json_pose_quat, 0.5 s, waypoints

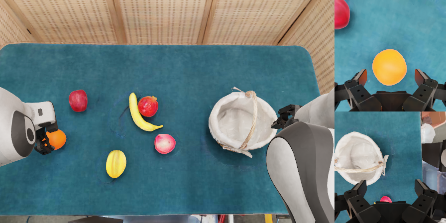R 334 -248 333, 2 2 -100, -100 1 -2, 85. L 336 425 84, 0 -1 -100, -89 -45 1, 85. Camera 175 11 884, 36 2 -93, 12 -99 2
{"right": {"position": [0.334, -0.248, 0.333], "rotation": [0.013, -0.703, 0.711, 0.000], "gripper": 0.085}, "left": {"position": [0.336, 0.425, 0.084], "rotation": [0.003, 0.851, -0.524, 0.001], "gripper": 0.085}}

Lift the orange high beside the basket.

{"left": {"position": [0.339, 0.426, 0.037], "rotation": [0.002, 0.851, -0.524, 0.002], "gripper": 0.081}}
